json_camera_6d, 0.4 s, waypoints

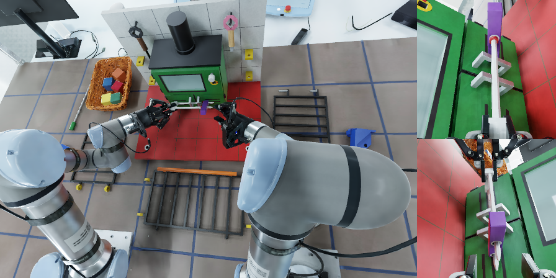R 32 -99 837, -62 -43 66, -6 -81 -59, 46. L -143 -128 902, 80 -41 44, 10 81 57, 17. Camera 895, -16 -38 -91
{"right": {"position": [0.032, -0.099, 0.837], "rotation": [-0.784, 0.403, -0.473, -0.061, -0.807, -0.587], "gripper": 0.046}, "left": {"position": [-0.143, -0.128, 0.902], "rotation": [0.591, 0.414, -0.692, 0.104, 0.812, 0.574], "gripper": 0.017}}

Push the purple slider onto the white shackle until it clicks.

{"right": {"position": [0.039, -0.095, 0.829], "rotation": [-0.789, 0.400, -0.466, -0.067, -0.810, -0.582], "gripper": 0.046}, "left": {"position": [-0.143, -0.128, 0.902], "rotation": [0.590, 0.418, -0.691, 0.101, 0.811, 0.576], "gripper": 0.000}}
